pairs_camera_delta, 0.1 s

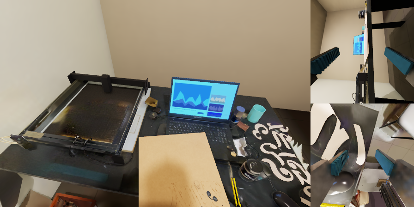R 618 429 518, -1 74 67, 9 67 -74, 56. L -88 459 499, 69 -55 47, 2 67 75, 92. Base. Camera 687, 1 -75 -66

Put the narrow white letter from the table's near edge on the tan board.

R: position x=+0 y=+1 z=+2 grip=-17 | L: rotation rx=+0.0 ry=+0.0 rz=-0.1 | base forward=+0 left=+0 turn_left=+0.0
